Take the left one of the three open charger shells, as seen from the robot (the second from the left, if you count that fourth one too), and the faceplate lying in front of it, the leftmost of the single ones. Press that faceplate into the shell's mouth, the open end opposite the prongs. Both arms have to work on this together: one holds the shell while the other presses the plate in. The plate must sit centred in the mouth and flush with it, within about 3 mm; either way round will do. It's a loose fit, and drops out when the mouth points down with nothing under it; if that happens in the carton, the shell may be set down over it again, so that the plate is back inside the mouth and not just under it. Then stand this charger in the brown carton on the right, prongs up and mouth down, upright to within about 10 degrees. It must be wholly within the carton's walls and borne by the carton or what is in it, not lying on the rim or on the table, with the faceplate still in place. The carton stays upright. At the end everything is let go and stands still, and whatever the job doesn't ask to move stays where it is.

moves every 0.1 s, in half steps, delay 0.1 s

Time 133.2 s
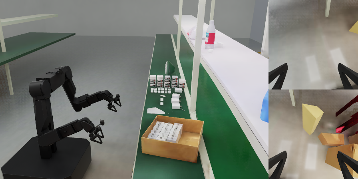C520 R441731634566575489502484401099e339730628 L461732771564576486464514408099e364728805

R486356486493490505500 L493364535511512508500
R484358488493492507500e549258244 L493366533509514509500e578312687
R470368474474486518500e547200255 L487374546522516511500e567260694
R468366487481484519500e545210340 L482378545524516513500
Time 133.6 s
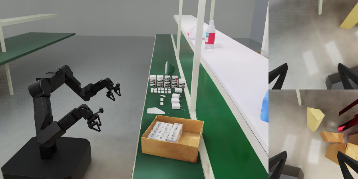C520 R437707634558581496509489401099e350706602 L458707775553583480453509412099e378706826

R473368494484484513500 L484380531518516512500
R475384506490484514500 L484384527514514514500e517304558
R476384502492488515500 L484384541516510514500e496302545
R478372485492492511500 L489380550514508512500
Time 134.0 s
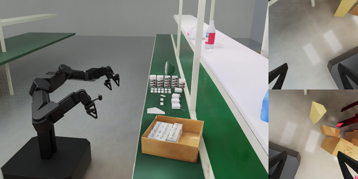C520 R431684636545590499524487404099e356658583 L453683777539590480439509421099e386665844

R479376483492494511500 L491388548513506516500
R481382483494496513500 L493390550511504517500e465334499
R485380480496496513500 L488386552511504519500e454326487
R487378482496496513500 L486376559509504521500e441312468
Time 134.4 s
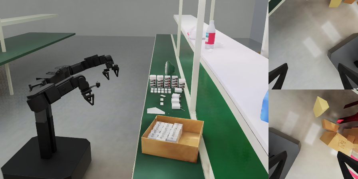C520 R424660637532595501535489407099e352626584 L450662781527595482429507430099e384632846

R490378487496496515500e450346558 L486366557509506521500e438304447
R495392495494496511500 L495386545509502517500e449334441
R500406488493500505500 L500404542509498509500e457370444
R493424493499500510500 L508468541508492503500
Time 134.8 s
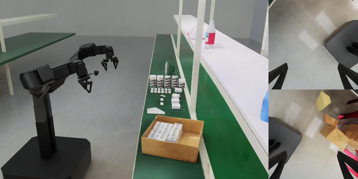C520 R420639637521598501543492410099e343600593 L446643786513598485423500436099e376606839

R502450488496504503500 L505502521501494506500
R511470490493504495500 L501504510501498506500
R503492495 L501484508
R501492496e512496482 L501476508
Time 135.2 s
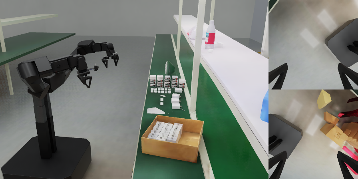C520 R419632636518598500543492410099e340589600 L446640789512598488424501435099e374598836

R500490498e508496485 L501478508
R491460505505494505500 L499484508
R482458503501494510500 L499492506
R501452490494502499500 L499496506
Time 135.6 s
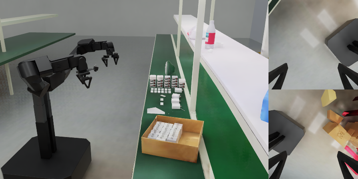C520 R417631637513599502547496412099e340587599 L446637789512599488424501435099e374596836

R504456497 L501498506
R500472498500500500500e495470509 L501500506
R498472500e499468506 L499496506
R500476500498500500500 L497492505
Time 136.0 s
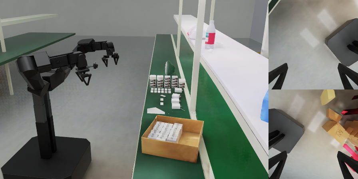C520 R417627636511599502547496412099e338582603 L446638789512599488425501434099e374596837

R500476500 L497492505
R502476500 L499498504e507504519
R502476500e505468503 L499502504e509510521
R500472500e503466504 L494498499e507502517
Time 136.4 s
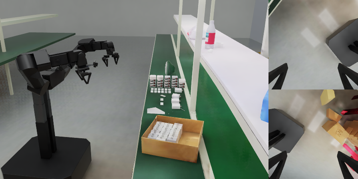C520 R417625636511599502547496412099e338579603 L447639790512599489425501434099e375595838

R500470500e503464504 L498480500e501484510
R500468500e501466504 L500474498e499482506
R500476500496500503500e503470504 L498484502e499486508
R500478500 L499486504
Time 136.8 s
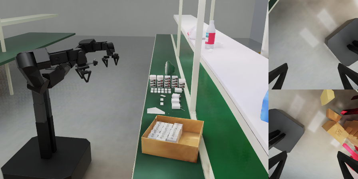C520 R417622636511599502547496412099e338576603 L447639789511599488425501434099e376596839

R495492505498496502500 L496486503
R495494505499496504500 L498484500
R496498501 L500488500
R498494500 L498492502
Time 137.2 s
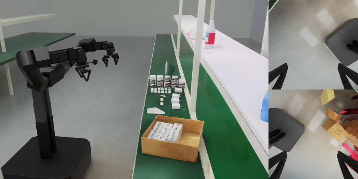C520 R416621636510599501548496412099e339574603 L446638790511599488425500434099e376595840

R498486500 L498494502e504504516
R498484498 L498498502e507508517
R498480498e504470499 L494496499e502498514
R500474498e502468500 L498482502e499482508
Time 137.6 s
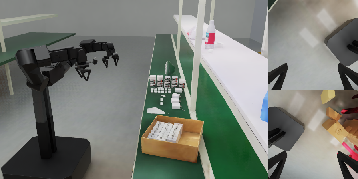C520 R416620637509600501548496412099e339572603 L446640789510599488425500434099e377597842

R500470498e500472500 L500474500e497482507
R494488499499498504500e503478495 L496484503e499488508
R496494499 L499486504
R496492499 L496488503
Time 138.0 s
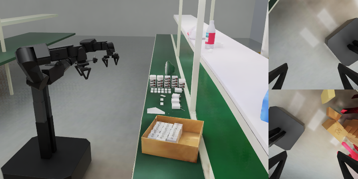C520 R416618637508600500549496413099e339569603 L446639789511599488425500434099e378595842

R497484496 L498488502
R499482496 L498492502
R499482496 L499494504
R499480496 L499496504
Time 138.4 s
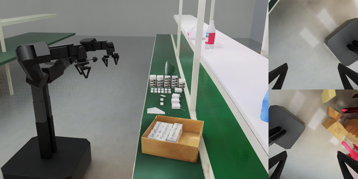C520 R415615637507600500549497413099e340566603 L447638789511599488424500435099e378593843

R495496497501498504500 L497496505
R495496497 L496496503
R495492497 L500496500
R497482496
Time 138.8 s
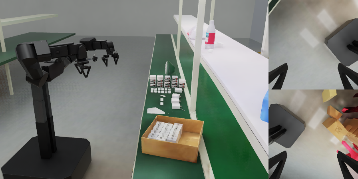C520 R415614637505600500550497413099e340564603 L446637790512598487425501434099e378592843

R497480496
R498480498
R496494499501498504500 L500496500
R498492498 L500496500e503496506
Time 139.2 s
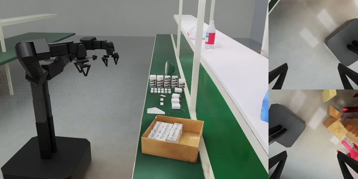C520 R415612637505600500550498414099e340561602 L446637790512599488425500434099e378590844

R498488498 Le503498506
R500478500 L499492496
R500478500 L502486498
R498490500 L502490500
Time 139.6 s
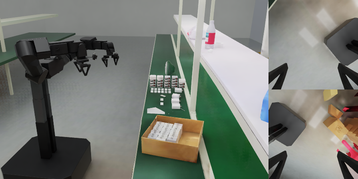C520 R414611637503600501551499414099e341559602 L446638790510599487425499434099e378589844

R498490500 L502496500
R498486500
R498482500e500480498
R496486501500498502500e501478496 L498496500
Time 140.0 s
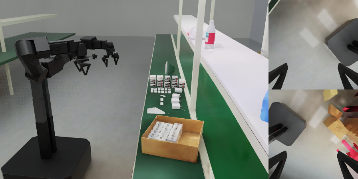C520 R414610637503600501551499414099e341558601 L446638790512599488425501434099e379588844

R496482501 L498492500
R498476498 L500492502
R498480500
R498478500 L496500503
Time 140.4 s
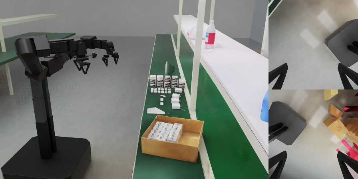C520 R414608637503600501551499414099e341556601 L447637789513598487425501434099e379586845

R498484500500500502500e504476497
R498480500e504472497 L496504503
R496480499501498504500e504472497 L497498505
R498474498e500474498 L496490503
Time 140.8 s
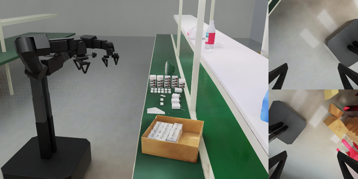C520 R413608637501600500552500415099e342554601 L447638789512598487425501434099e379585845

R498480498e502476498 L496490503
R498478500 L496492503
R498480500 L499496504
R498486500498500502500 L499502504
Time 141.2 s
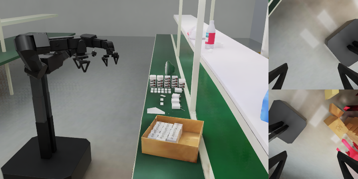C520 R413605637501600501552500415099e342551601 L446636789512598487425501434099e379582845

R498484498 L498504502e505502505
R496486501 L494504503
R498478500 L498492498
R500482500 L502482500
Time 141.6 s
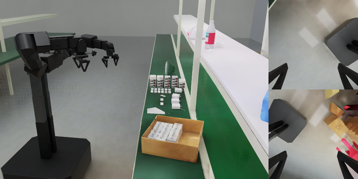C520 R413604637500600500553500415099e342549601 L446639790510599488425500434099e380583845

R500486498 L502488500
R500492498 L502492500
R500494498 L502496500
R500496498 L502496500
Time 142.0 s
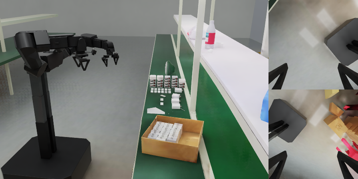C520 R413603637500600500553500415099e342548601 L446638790511599488425500434099e380581845

R500496498 L502496500
R500496498 L502496500
R500496500
hold
hold
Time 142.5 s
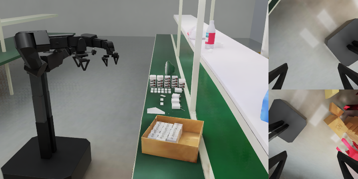C520 R413603637500600500553500415099e342548600 L446637790512599487425500434099e380581846

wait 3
B505501500
B510502500
B515502500
B519503500
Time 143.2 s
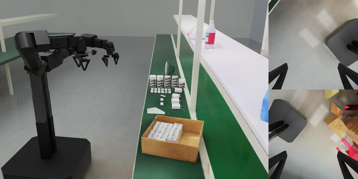C520 R413603637500600500552500415099e343548600 L447637790511599487425500434099e381582846

B520504500
B521504500
B520504500
B520504500
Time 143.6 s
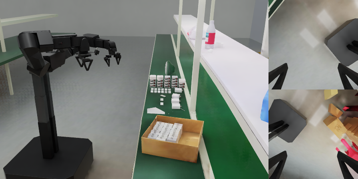C520 R418603637500600500552500415099e348548600 L452637790511599487425500434099e385582845

B520504500
B520504500
B521504500
B521504500
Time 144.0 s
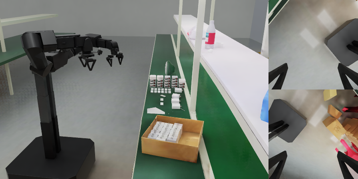C520 R423603637500600500552500415099e353548600 L457637790511599487425500434099e390582846

B521504500
B521504500
B520504500
B520504500
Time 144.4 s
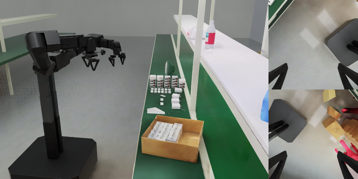C520 R428603637500600500552500415099e358548600 L462637790511599487425500434099e396582846

B520504500
B520504500
B520504500
B520504500
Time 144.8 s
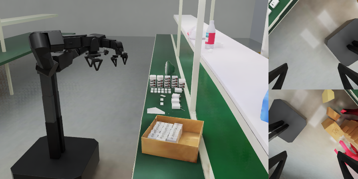C520 R433603637500600500552500415099e363548600 L467637790511599487425500434099e400582846

B520504500
B520504500
B521504500
B521504500
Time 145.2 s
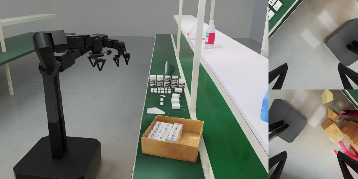C520 R438603637500600500552500415099e368548600 L472637790511599487425500434099e405582846

B521504500
B521504500
B520504500
B520504500
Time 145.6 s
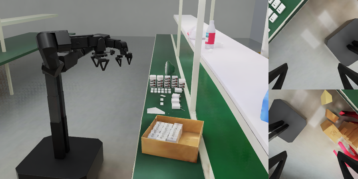C520 R443603637500600500552500415099e373548600 L477637790511599487425500434099e411582846

B520504500
B520504500
B520504500
B520504500
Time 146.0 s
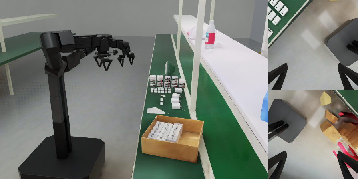C520 R448603637500600500552500415099e378548600 L482637790511599487425500434099e416582846

B520504500
B521504500
B521504500
B521504500
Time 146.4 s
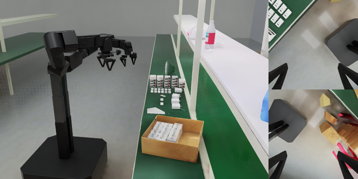C520 R453603637500600500552500415099e383548600 L487637790511599487425500434099e420582846

B521504500
B520504500
B520504500
B520504500
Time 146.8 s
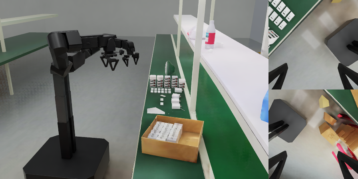C520 R458603637500600500552500415099e388548600 L492637790511599487425500434099e426582846

B520504500
B520504500
B520503500
B520503500
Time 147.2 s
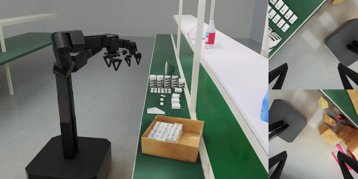C520 R463603637500600500552500415099e393548600 L497637790511599487425500434099e431582846

B520504500
B521504500
B521504500
B521504500
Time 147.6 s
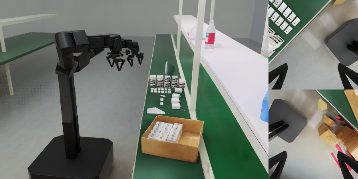C520 R469603637500600500552500415099e398548600 L502637790511599487425500434099e436582846

B521504500
B520504500
B520504500
B520504500
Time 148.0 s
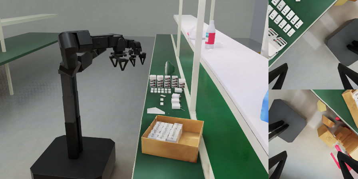C520 R473603637500600500552500415099e403548600 L507637790511599487425500434099e441582846

B520504500
B520504500
B520504500
B521504500
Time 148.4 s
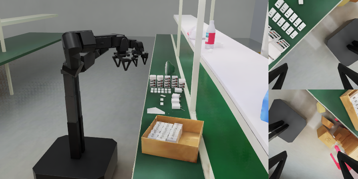C520 R478603637500600500552500415099e408548600 L512637790511599487425500434099e446582846

B521504500
B521504500
B521504500
B520504501
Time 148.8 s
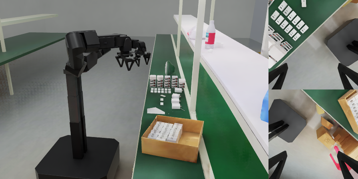C520 R483603637500600500552500415099e413548600 L517637790511599487425500434099e451582846

B520504500
B520504500
B520504500
B520504500
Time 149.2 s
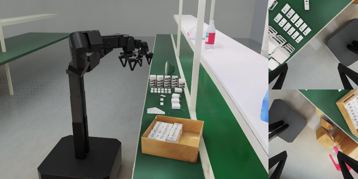C520 R488603637500600500552500415099e418548600 L522637790511599487425500434099e456582846

B520504500
B520504500
B520504500
B521504500
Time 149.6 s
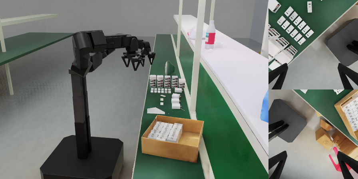C520 R493603637500600500552500415099e423548600 L527637790511599487425500434099e461582846

B521504500
B521504500
B521504500
B520504500
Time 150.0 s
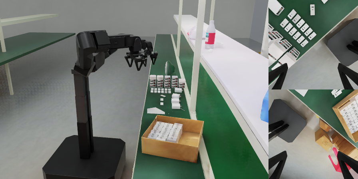C520 R498603637500600500552500415099e428548600 L532637790511599487425500434099e466582846

B520504500
B520504500
B520504500
B520504500
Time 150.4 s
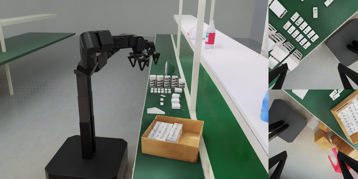C520 R503603637500600500552500415099e433548600 L537637790511599487425500434099e471582846

B520504500
B520504500
B521504500
B521504500
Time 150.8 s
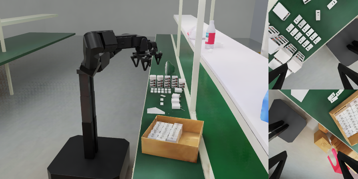C520 R508603637500600500552500415099e438548600 L542637790511599487425500434099e476582846

B521504500
B521504500
B520504500
B520504500
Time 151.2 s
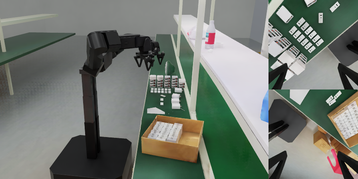C520 R513603637500600500552500415099e443548600 L547637790511599487425500434099e481582846

B520504500
B520504500
B520503500
B520503500
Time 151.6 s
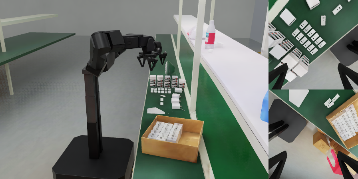C520 R518603637500600500552500415099e448548600 L552637790511599487425500434099e486582846

B520504500
B520504500
B521504500
B521504500
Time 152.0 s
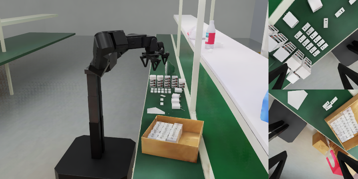C520 R523603637500600500552500415099e453548600 L557637790511599487425500434099e491582846

B521504500
B521504500
B520504500
B520504500
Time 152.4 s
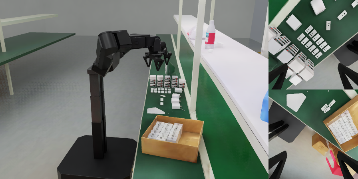C520 R528603637500600500552500415099e458548600 L562637790511599487425500434099e496582846

B520504500
B520504500
B520504500
B520504500
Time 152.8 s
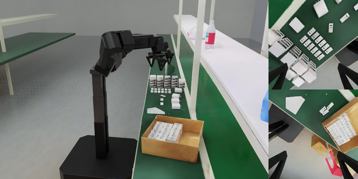C520 R533603637500600500552500415099e463548600 L567637790511599487425500434099e501582846

B520504501
B521504500
B516503500
B511502500
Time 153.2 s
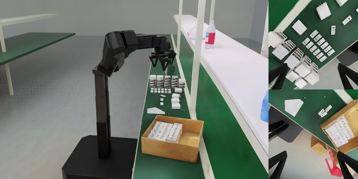C520 R538603637500600500552500415099e467548600 L572637790511599487425500434099e505582846

B506502500
hold
hold
hold
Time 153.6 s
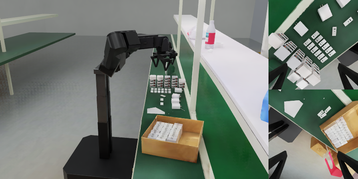C520 R540603637500600500552500415099e470548600 L574637790511599487425500434099e508581845

R504514516503496495500 L504514485503494504500
R511530531509494491500 L510528472505490505500
R506548544509490491495e528540472 L509544454507492509490
R505562550511488492495e537556462 L508552446510490511490
R504564558519484491500 L506556447510490513495
